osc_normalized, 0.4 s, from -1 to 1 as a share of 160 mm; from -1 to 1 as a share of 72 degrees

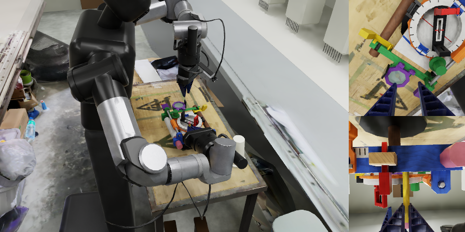R 278 -97 145, -18 91 -37, -98 -19 -1, 7. L 286 55 206, 1 0 -100, -64 -77 -1, 30. Camera 113 -981 905, 9 78 -62, 99 -12 0

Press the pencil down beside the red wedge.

[0.000, 0.002, -0.044, 0.000, 0.000, 0.000, 1.00, 0.000, 0.000, 0.000, 0.000, 0.000, 0.000, 0.39]
